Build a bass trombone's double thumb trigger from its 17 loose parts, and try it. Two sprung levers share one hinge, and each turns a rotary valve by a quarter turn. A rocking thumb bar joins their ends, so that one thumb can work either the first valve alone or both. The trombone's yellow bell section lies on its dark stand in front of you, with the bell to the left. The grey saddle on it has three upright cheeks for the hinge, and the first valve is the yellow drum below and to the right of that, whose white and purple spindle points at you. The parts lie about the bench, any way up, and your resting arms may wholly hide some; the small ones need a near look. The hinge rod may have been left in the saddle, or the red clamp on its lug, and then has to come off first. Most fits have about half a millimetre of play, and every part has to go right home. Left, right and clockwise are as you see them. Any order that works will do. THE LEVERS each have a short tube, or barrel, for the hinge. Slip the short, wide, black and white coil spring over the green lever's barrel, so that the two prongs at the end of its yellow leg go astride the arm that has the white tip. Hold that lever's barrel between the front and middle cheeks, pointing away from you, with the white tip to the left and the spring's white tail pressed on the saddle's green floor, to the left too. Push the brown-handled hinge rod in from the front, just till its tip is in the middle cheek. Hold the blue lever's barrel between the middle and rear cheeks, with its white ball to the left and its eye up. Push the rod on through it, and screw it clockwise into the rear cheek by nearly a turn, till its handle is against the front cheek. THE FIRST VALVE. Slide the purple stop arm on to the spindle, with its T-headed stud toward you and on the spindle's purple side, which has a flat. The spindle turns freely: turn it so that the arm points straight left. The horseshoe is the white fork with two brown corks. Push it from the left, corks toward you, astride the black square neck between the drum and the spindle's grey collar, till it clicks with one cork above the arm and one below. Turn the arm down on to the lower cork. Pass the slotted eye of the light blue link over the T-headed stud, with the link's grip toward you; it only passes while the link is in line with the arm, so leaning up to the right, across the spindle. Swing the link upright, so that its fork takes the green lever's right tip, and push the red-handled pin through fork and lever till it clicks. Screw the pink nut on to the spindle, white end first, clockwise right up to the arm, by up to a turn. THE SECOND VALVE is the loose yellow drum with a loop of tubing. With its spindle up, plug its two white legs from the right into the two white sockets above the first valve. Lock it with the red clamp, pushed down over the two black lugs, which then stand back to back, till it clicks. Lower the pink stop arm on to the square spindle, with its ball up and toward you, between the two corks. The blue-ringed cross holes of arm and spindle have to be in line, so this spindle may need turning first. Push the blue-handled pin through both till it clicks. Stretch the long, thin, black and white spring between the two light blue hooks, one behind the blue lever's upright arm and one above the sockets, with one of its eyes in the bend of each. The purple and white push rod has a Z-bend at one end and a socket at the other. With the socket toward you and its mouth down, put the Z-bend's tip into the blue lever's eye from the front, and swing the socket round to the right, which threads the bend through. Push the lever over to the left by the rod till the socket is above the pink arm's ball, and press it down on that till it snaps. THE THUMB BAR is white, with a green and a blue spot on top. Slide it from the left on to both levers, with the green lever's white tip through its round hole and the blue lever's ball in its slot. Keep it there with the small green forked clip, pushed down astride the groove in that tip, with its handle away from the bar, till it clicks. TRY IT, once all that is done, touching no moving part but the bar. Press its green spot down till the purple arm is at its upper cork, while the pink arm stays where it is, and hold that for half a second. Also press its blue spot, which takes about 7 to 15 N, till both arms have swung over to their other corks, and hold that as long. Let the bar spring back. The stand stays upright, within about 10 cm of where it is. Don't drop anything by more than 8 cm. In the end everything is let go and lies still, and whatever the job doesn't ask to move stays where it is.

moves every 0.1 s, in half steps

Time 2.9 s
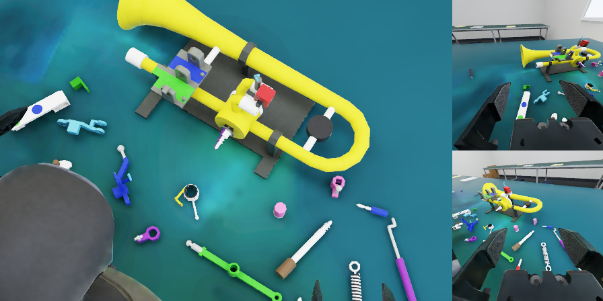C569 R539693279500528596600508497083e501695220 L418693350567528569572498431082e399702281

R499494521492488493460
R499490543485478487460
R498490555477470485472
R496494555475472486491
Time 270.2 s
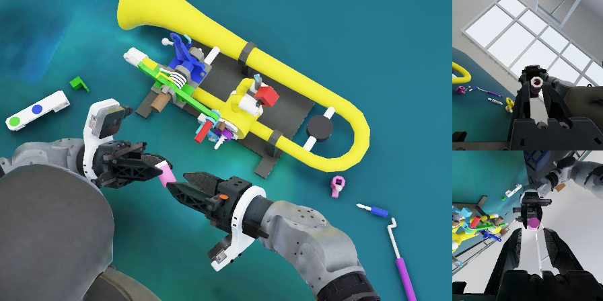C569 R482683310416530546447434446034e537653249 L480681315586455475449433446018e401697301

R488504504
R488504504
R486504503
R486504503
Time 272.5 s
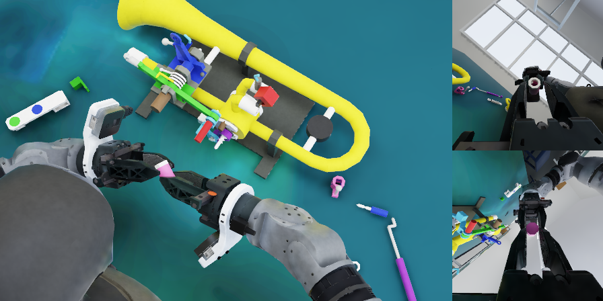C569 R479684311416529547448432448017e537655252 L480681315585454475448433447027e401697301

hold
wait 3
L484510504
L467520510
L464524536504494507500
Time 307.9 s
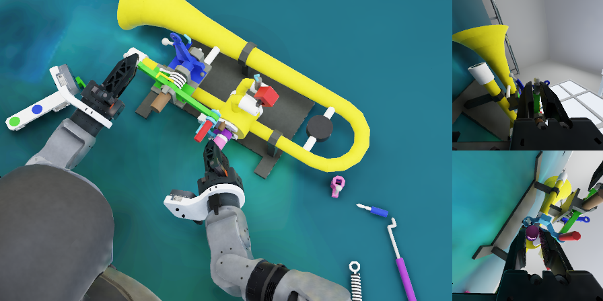C569 R493720337485532593462411525019e528685267 L463698368558480579506404472010e417709288

R495496503527498540490
R495496503525498541490
R496496502525498541490
R495496503525498541490
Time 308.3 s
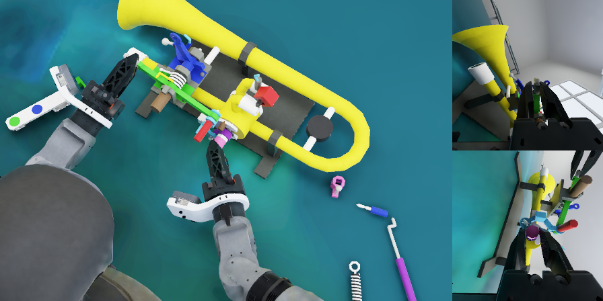C569 R493719337479513597484402510019e526690262 L463698368558480579506404472010e417709288

R495496503525498541490
R497496504526498543490
R497496504517498530490
R499498503507500514490
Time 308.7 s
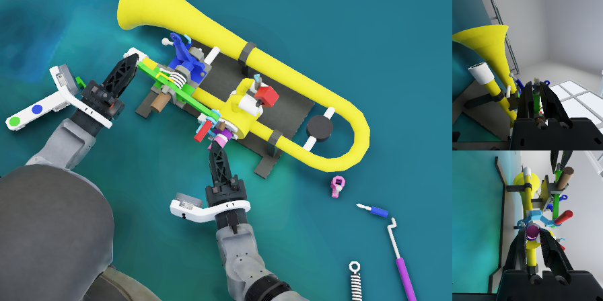C569 R493719337477496597503400496019e524694261 L463698368558480579506404472010e417709288

R495498503501500506490
R495498503
R495498503
R495498503
R495498503
R495498503
R498498501499500503490
R500500500500500500490
R500500500500500500514
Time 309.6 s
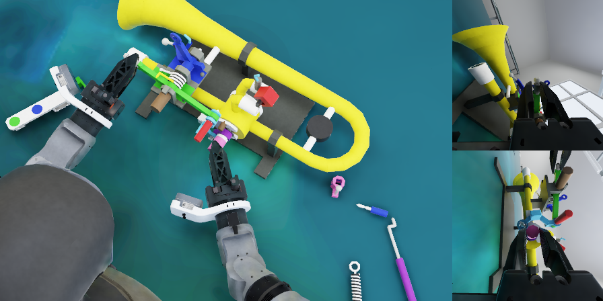C569 R493719337477496597504400496019e524694261 L463698368558480579506404472010e417709288

R500500500500500500514
R500498500500500500511
R495494498
R495494498
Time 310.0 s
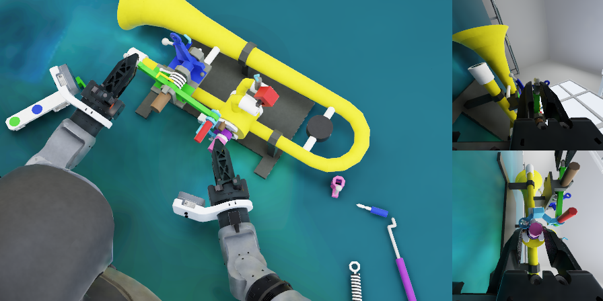C569 R494720338478498597502400498031e524693261 L463698368558480579506404472010e417709288

R492494497
R494494496
R495498498493500490500
R496502497484500477500
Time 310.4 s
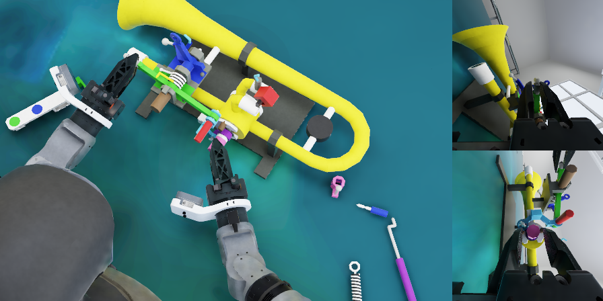C569 R494719338478500598500400501031e524693261 L463698368558480579506404472010e417709288

R496504497478500464500
R495502498477498462500
R496502497477500462500
R498504496477500462500
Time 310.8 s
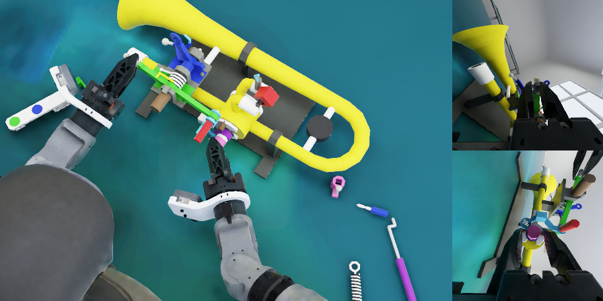C569 R494720338479520596479404515031e527689263 L463698368558480579506404472010e417709288

R498502496477500462500
R500502496477500462500
R500504496479500462500
R502504495479500462500e500486522
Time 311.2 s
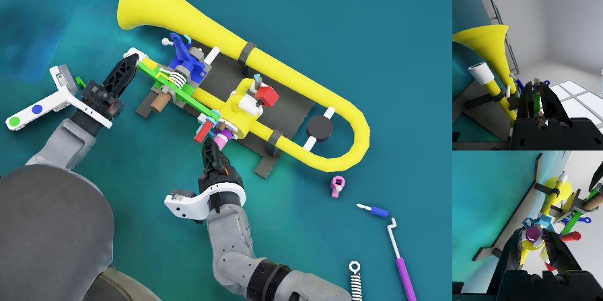C569 R493720337486538591458414529031e529685268 L463698368558480579506404472010e417709288

R503504496478502460500e498486523
R501500497479500462500
R502498499479500462500
R503500496479500462500
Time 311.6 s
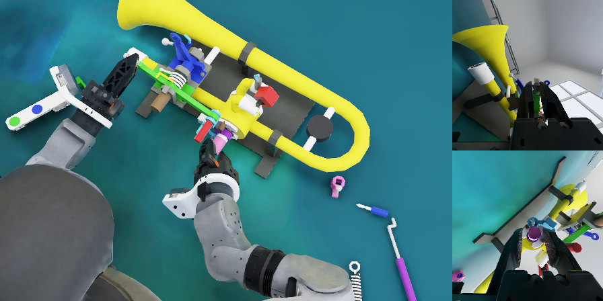C569 R494721337496553585439432540031e528681274 L463698368558480579506404472010e417709288

R503502496477500462500
R504502496479502462500
R504502496479502462500
R505502497479500462500
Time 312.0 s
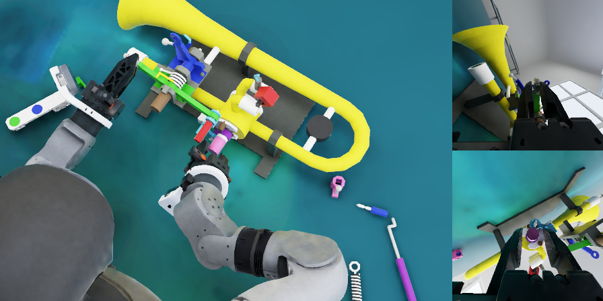C569 R493721336509564576426453548031e525677281 L463698368558480579506404472010e417709288

R509502500478502460500
R509502500478502460500
R512502501485504474500e487494518
R513504500494504487500e496502502
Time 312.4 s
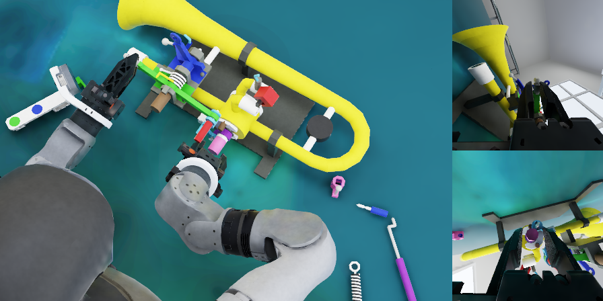C569 R494722336521570568419474552031e522675287 L463698368558480579506404472010e417709288

R511498504
R506492508
R505494506
R504494507
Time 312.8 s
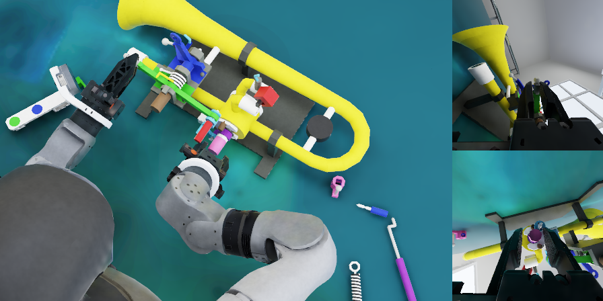C569 R495722336523570568419475553031e522675286 L463698368558480579506404472010e417709288

R503494505
R502496504
hold
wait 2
R498496501
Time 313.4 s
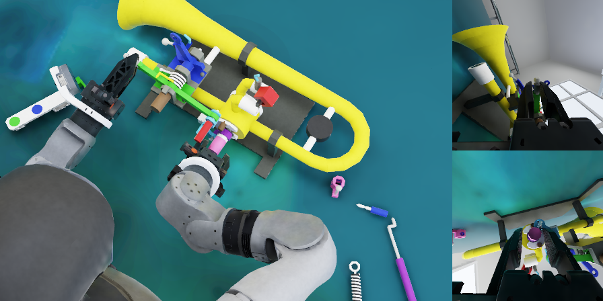C569 R495721336523569569419474553031e522675286 L463698368558480579506404472010e417709288

R496494502
R496496502501498502469
R496498500501498502469
R499500498500500500482
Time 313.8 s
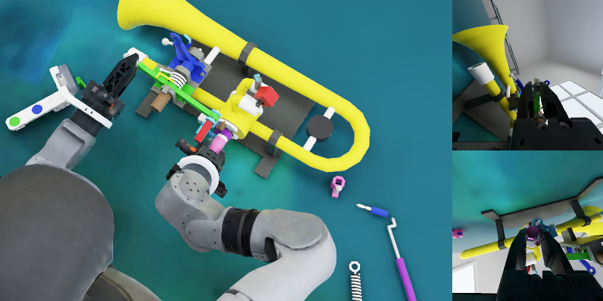C569 R494721337522568569419474552018e522675286 L463698368558480579506404472010e417709288

R501500497498500501483
R499500498498500501483
hold
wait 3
R498500501509500513490
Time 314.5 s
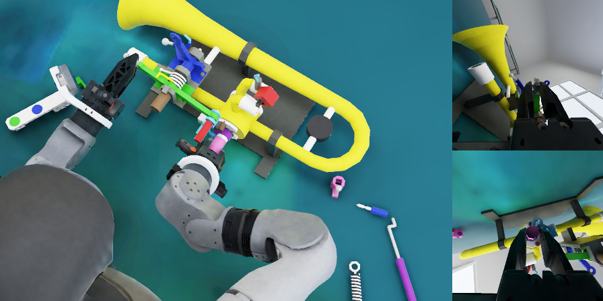C569 R494721337521568570419472552018e522675286 L463698368558480579506404472010e417709288

R498500501518500527490
R497498504524500535490
R497498504523500538490
R499498503523500538490
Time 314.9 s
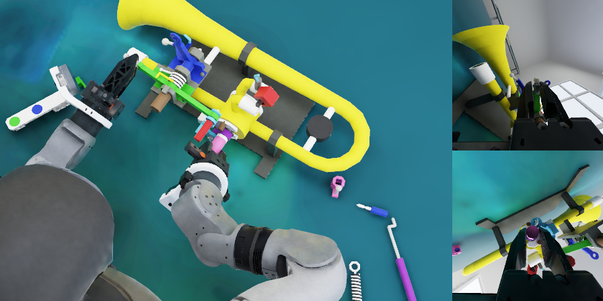C569 R494720337508562578427450547018e526679280 L463698368558481579506404472010e417709288

R499498503524500539490
R497498504524500539490 L500496500
R500500500500500500490 L500494500
R500500500500500500490 L502492499
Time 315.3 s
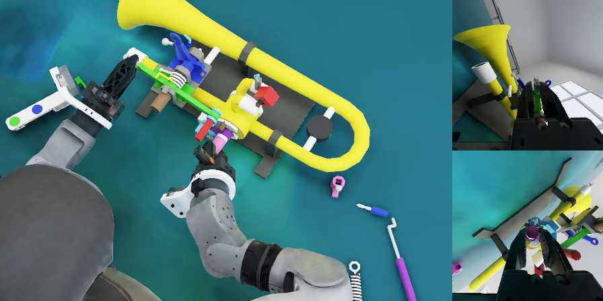C569 R494720337500556583435437543018e528681275 L463699368558481579507404473010e417709288

R501500497 L500494500
R501500497505500506490 L500496500
L500496500
L500496500
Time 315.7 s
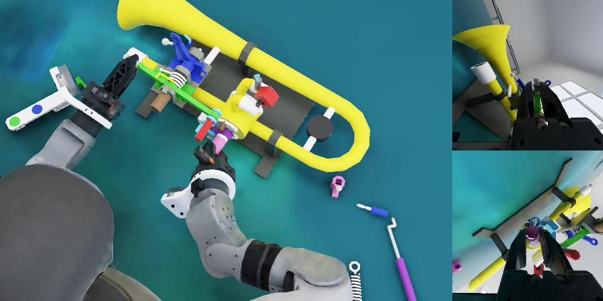C569 R494720337500555583435436542018e528681275 L463699368558481579506404473010e417709288

R502500499 L501496502
R503498501 L500496500
R503500501501502502514
R504500500500502500512
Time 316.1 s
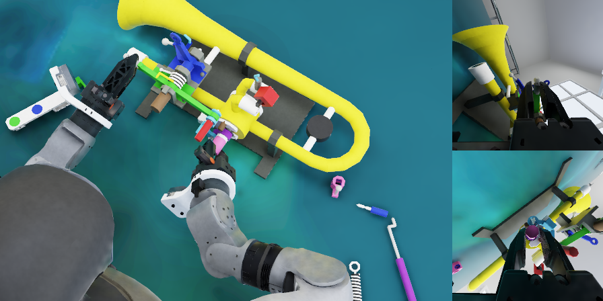C569 R494720337500555584436436542024e528681275 L463698368558480579506404472010e417709288

R502500499500500500509
hold
R497502499
hold
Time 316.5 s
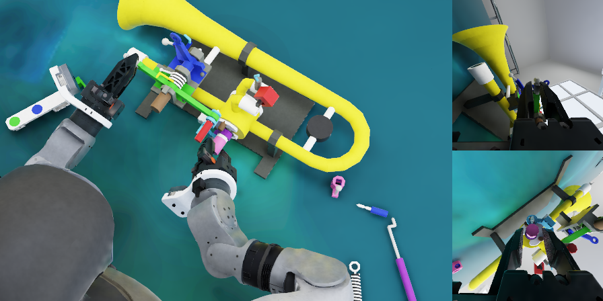C569 R494720337500555584436436542029e528681275 L463698368558480579506404472010e417709288

hold
hold
hold
hold
L501502502500498500516
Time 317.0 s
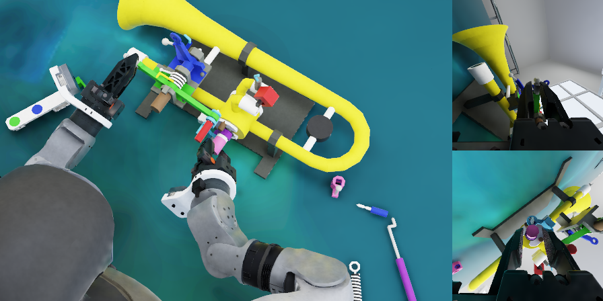C569 R494720337499555583436436542029e528681275 L463697368558480579506404471012e417709288

L501502502500500500516
L498506501498498501510
L497514499495500503500
L498514501495500503500
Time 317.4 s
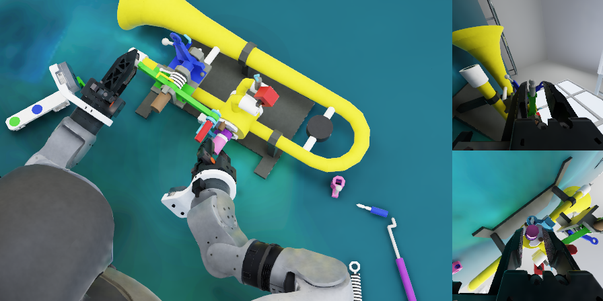C569 R494720337499555583436436542029e528681275 L463696368558477578504405469025e417709288

L498514501
L499514498
L499510498
L500506500
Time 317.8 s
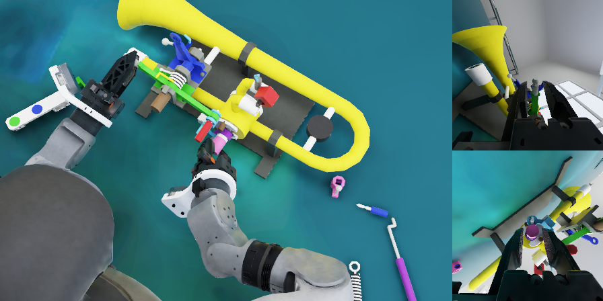C569 R494720337500555583436436542029e528681275 L463697368558479579505404471025e417709288

hold
hold
hold
hold
R500492482 L491502487
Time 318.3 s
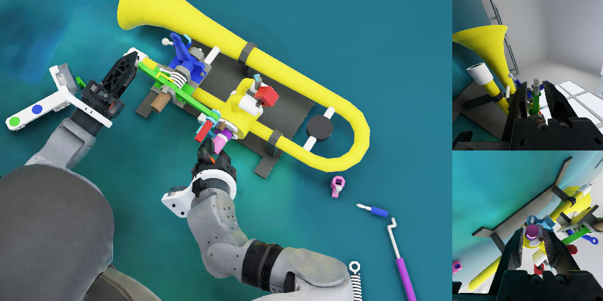C569 R494720337500555583436436542029e528681275 L463698368558480579505404471025e417709288

R498482465 L483506475
R506462463501496502500 L477504467
R515452472497494504500 L477498467
R530450496493490508500 L485494479
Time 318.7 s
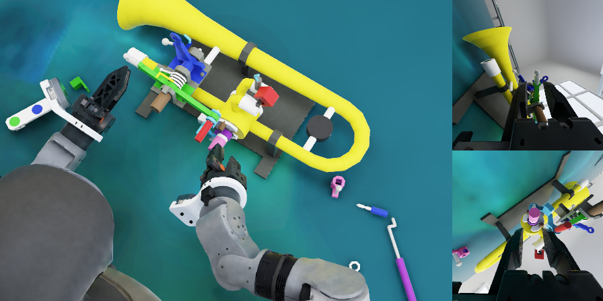C569 R499713333500555583435437542029e532674270 L459700362558481579506404472025e414708283

R532450515491486513500 L496492491
R538454526489484514500 L499494498
R521472519490488512500
R525472519490490512500
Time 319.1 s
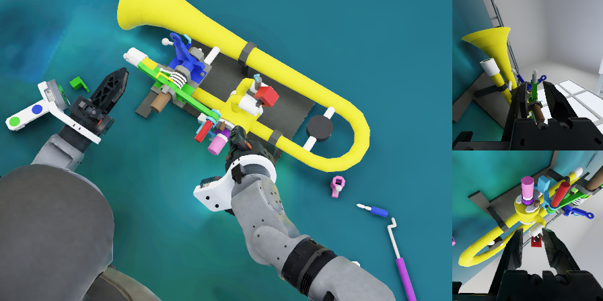C569 R505705336490559580436435540029e536663265 L459699362558480579505404472025e414708282

R533468521490490512500
R542462526492492511500
R533470521492492511500
R520482513495496507500
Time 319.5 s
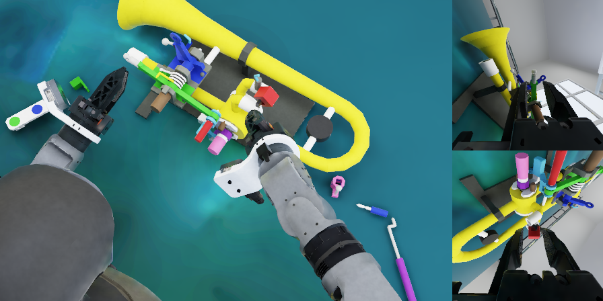C569 R511700340483562576436434540029e537657264 L459699362558479579505404471025e414708282

R521484510496498506510
R520482513498498505510
R522480513498498505506
R520482513
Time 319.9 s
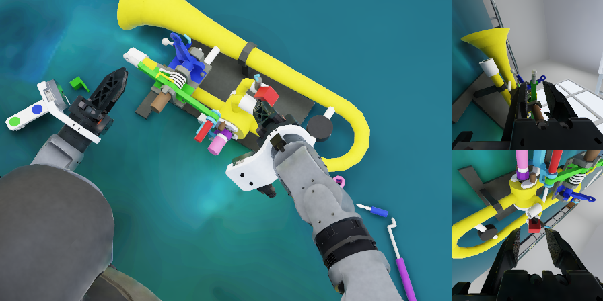C569 R514698341480563575437433539038e536656264 L459699362558480579505404471025e414708282

R513484509500500504500
R512484510500500504500
R510484511
R512484510500500504500
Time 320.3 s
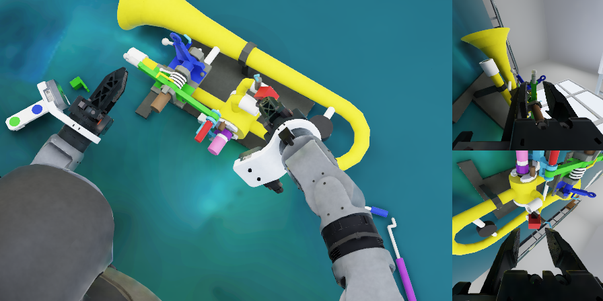C569 R516696342479564574437433540038e536655265 L459699362558480579505404471025e414708282

R512484510
R509486509
R504490507
R501492506
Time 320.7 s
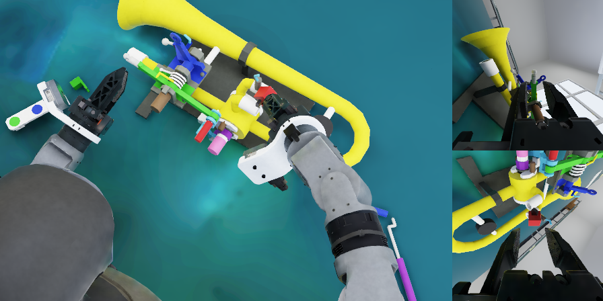C569 R517695343478564573437433540038e536655265 L459699362558480579505404471025e414708282

R500492504
R502492504
R503492505
R502492504
R504496503
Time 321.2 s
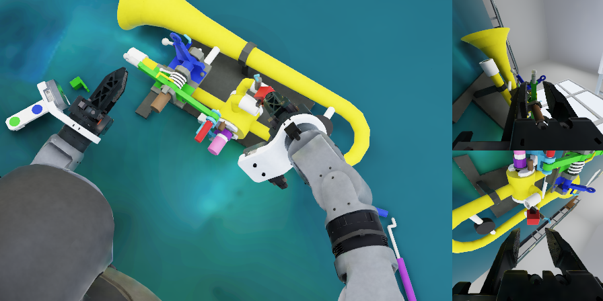C569 R517695343478564574438432539038e536655265 L459699362558480579505404471025e414708282

hold
hold
hold
hold
R496506511501498502494
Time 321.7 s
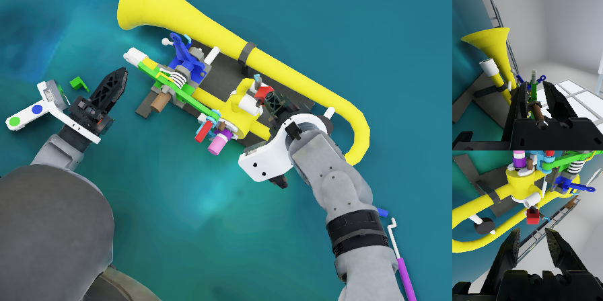C569 R517694344477563574438432539037e536655266 L459699362558480579505404471025e414708282

R495512521501500502494
R496514524
R501514520
R505512511
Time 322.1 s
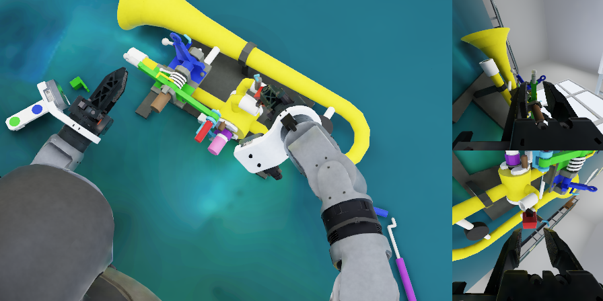C569 R515696347476563574440430539033e535657269 L459699362558480579505404471025e414708282

R504510509
R503510510
R501512511
R503512510
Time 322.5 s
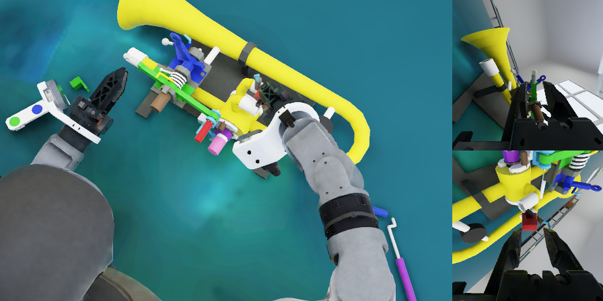C569 R515697349476563574440430539033e535657271 L459699362558480579505404471025e414708282

R503512510
R504510507
R504508503
R504506500
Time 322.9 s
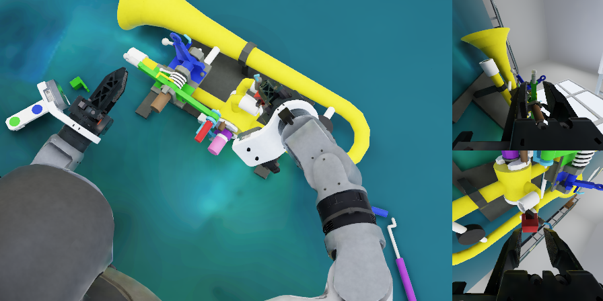C569 R515698350476562574440431539033e534658272 L459699362558480579505404471025e414708282

R502506499499500498475
R502506499499500498475
R499504498500498500485
R499504498500498500486
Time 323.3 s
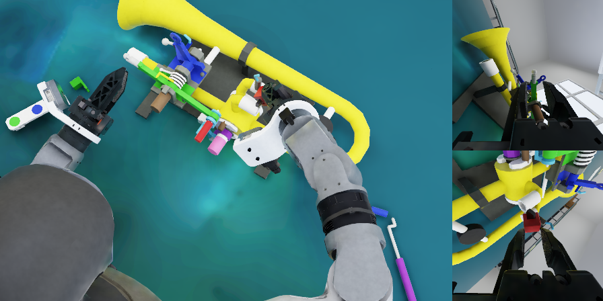C569 R515698350477563575440431539023e534658272 L459699362558480579505404471025e414708282

R499504498500500500486
hold
hold
hold
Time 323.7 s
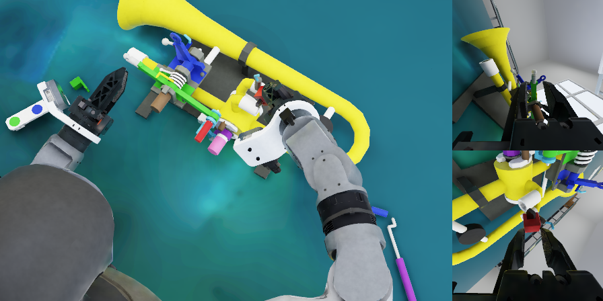C569 R516698350477562575440430539023e534658272 L459699362558480579505404471025e414708282

hold
R503492496
R506484495
R511476495
R512468496
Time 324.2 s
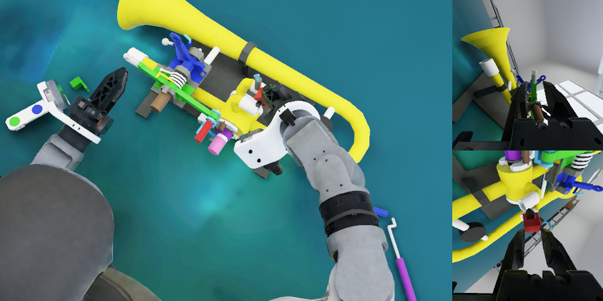C569 R516697349477563574438432539023e534657271 L459699362558480579505404471025e414708282

R513466498
R508464498504500504490
R504474500
R504480503
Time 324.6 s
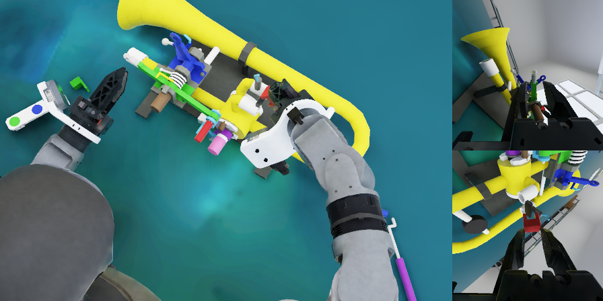C569 R518694348477563574438432539023e535656270 L459699362558480579505404471025e414708282

R500484504
R500486504
R500486504
R500486504
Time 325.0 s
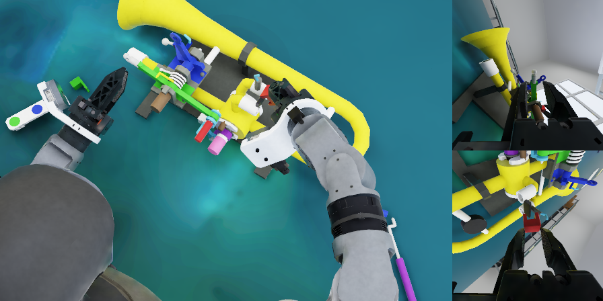C569 R517693348476563574439431539023e535655270 L459699362558480579505404471025e414708282

R500490504
R501494502
R501496502
hold
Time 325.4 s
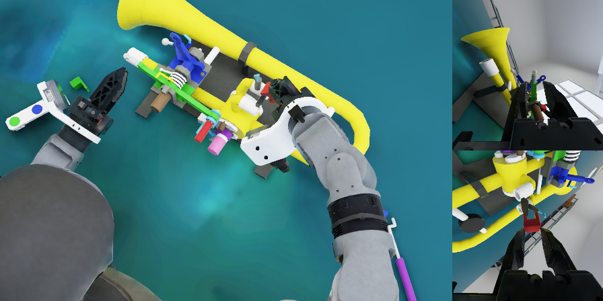C569 R518692349476562575440430538023e535655270 L459699362558480579505404471025e414708282

hold
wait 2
R484502477493508513490
R470504454487516527490
R456506439483520538490
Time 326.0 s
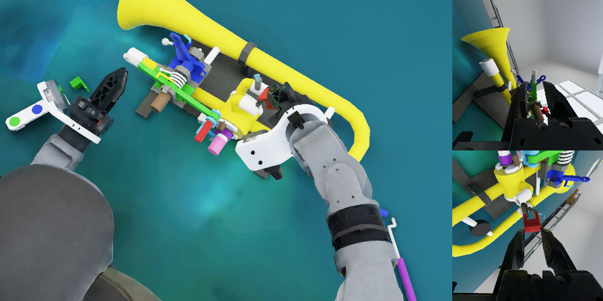C569 R516692344476562574449427545023e536655266 L459699362558480579505404471025e414708282

R449506438482520540490
R449508438482520540490
R452512439482520540490
R455520442479520539490
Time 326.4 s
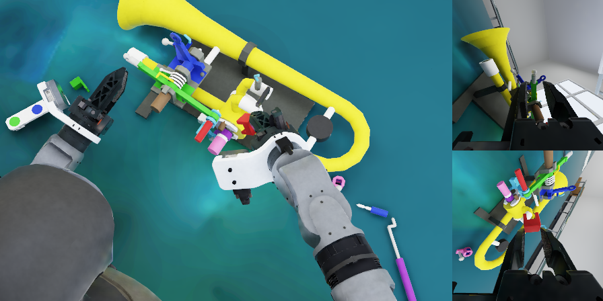C569 R509692335471563572472423556023e537654259 L459699362558480579505404471025e414708282

R457522445481520538490
R459524449482520540490
R461526450482520540490
R461530453482520540490
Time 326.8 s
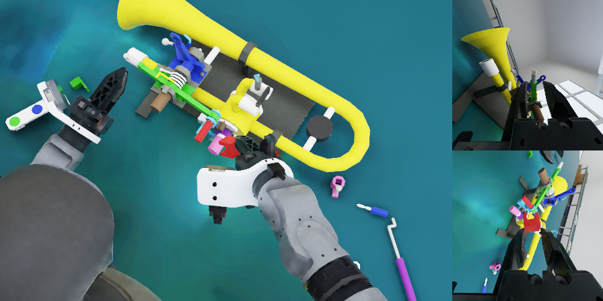C569 R502695326465562570502426567023e537653254 L459699362558480579505404471025e414708282

R462532454479520539490
R465536457479520539490
R468540458479522539490
R470544457479522539490
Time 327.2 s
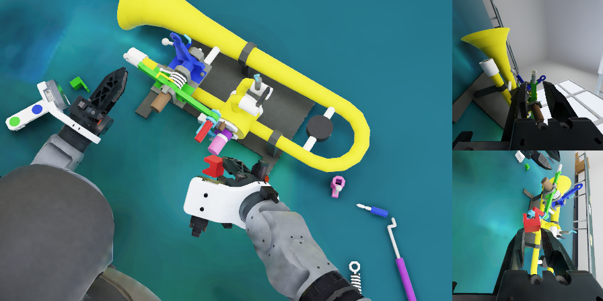C569 R496700320460560569528436572023e537654252 L459699362558480579505404471025e414708282

R468546458479520539490
R469548460479520539490
R466548463480520541490
R467548465480520541490
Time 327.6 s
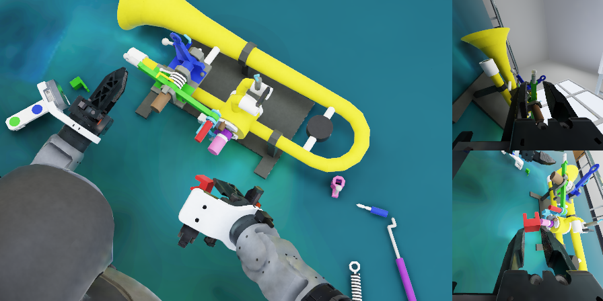C569 R492707314456557569551453572023e537658251 L459699362558479579505404471025e414708282

R468550467480520541490
R472554471479520539490e498550492
R473556473480520541490e497556490
R478556482484520539490
